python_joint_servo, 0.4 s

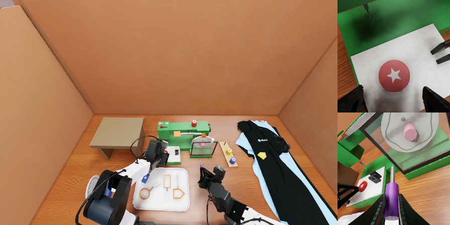R joints 50 57 6 28 32 50, 248 -96 136, 92 26 -30, 4 -82 -58, 15. L joints -16 91 42 -1 3 5, 365 132 80, 59 -24 -77, -39 -92 -1, 66. Camera -41 52 863, 70 5 -71, 3 -100 -3
right.servo_j([0.881, 0.990, 0.113, 0.493, 0.557, 0.867])
right.gripper.move(0.015)
left.servo_j([-0.287, 1.591, 0.724, -0.018, 0.059, 0.092])
left.gripper.move(0.066)

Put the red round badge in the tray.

right.gripper.move(0.000)
left.servo_j([-0.297, 1.593, 0.727, -0.022, 0.060, 0.089])
